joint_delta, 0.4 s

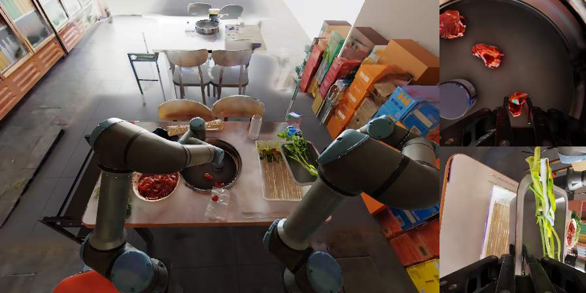R joints 44 -74 94 -75 -67 -61, 464 -442 244, -10 67 -74, -11 73 67, 11. L joints 62 -56 101 -136 -90 -24, 605 140 37, 0 0 -100, 5 100 0, 28. Camera -119 43 1036, 65 -1 -76, 0 -100 2

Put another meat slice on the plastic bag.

R500500500500500500489 L455373571555500460472
